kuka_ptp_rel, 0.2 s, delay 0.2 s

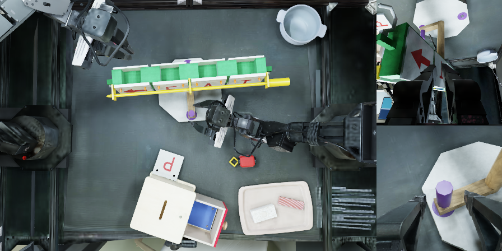R joints -3 17 49 20 -42 -9, 69 -15 52, 26 86 -44, 96 -29 0, 45. L joints 52 -8 18 -45 68 82, 196 139 245, -24 -67 -70, 94 -33 -2, 6. Camera 4 -9 862, 4 1 -100, 0 -100 -1

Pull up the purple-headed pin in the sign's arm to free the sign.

R: PTP_REL {A1 0.01, A2 0.11, A3 -0.08, A4 -0.02, A5 -0.06, A6 0.03}
R: GRIP(45.3)
L: GRIP(4.5)
